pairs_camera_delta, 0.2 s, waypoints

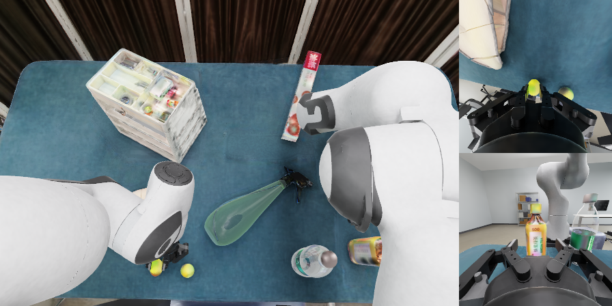R 333 156 730, 10 95 -31, -100 9 -4, 85. L -177 269 771, -24 72 65, 97 12 23, 25. Camera 855, 1 -36 -93

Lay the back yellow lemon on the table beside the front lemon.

R: position x=+0 y=+0 z=+0 | L: position x=+0 y=+1 z=+0 grip=-24
